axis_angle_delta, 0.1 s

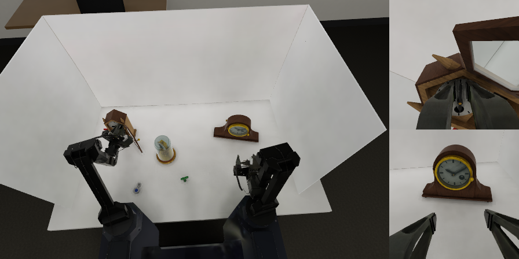R 252 -284 149, 95 -2 -33, -2 -100 0, 66. L 466 353 163, 100 -9 -2, -6 -52 -85, 12. Camera -163 -31 1092, 53 -1 -85, -6 -100 -2

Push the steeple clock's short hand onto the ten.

right position: 0.0 0.0 0.0; rotation: 0.90 -0.30 -0.32 0.1; gripper: 6.6
left position: -2.0 0.6 -0.3; rotation: 0.72 -0.46 -0.52 0.3; gripper: 1.3
